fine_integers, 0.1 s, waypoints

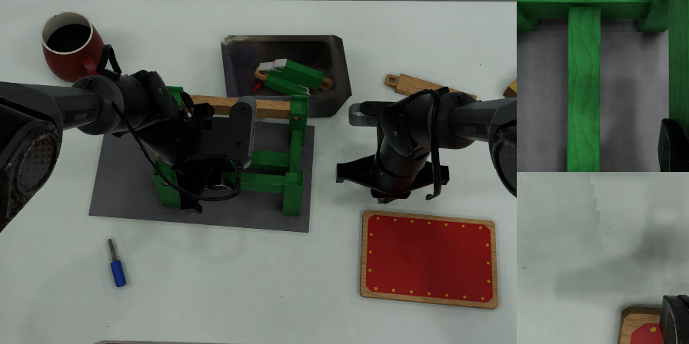R 352 -143 35, 0 0 -100, 0 -100 0, 0. L 345 75 91, -3 -43 -90, -100 6 0, 14. Camera -23 23 955, 40 1 -92, 2 -100 0
35185,-14347,3479,31402,-70,37,0,34463,7487,9070,19038,-20297,4298,1388

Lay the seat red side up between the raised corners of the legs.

34585,-15299,3859,31420,-204,-17,1340,34463,7487,9070,19037,-20298,4298,3364
